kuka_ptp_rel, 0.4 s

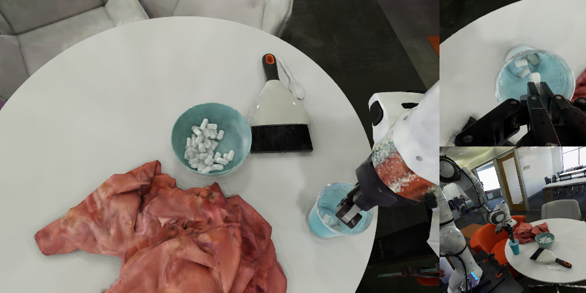R joints 3 4 -1 -158 -1 163 45, 396 19 130, 1 1 -100, 67 74 2, 9. Camera 599 162 606, 3 -45 -89, -100 -7 0

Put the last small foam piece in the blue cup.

PTP_REL {A1 0.46, A2 2.85, A3 -0.46, A4 0.56, A5 -0.71, A6 2.09, A7 0.50}
GRIP(22.4)
